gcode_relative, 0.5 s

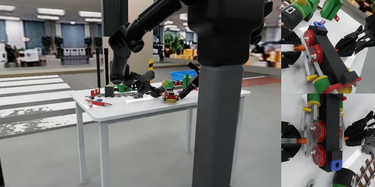R 291 -12 21, 34 60 -72, 87 -50 0, 13. L 354 113 33, 6 -87 -48, -63 34 -69, 13. Camera -729 828 344, 86 -46 -23, -47 -88 0

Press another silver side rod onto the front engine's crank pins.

T1 G91 G1 X1.6 Y2.5 Z-0.2 A0.0 B0.0 C0.0 S0.0
T2 G91 G1 X-2.3 Y-2.2 Z-0.3 A0.0 B0.0 C0.0 S0.0
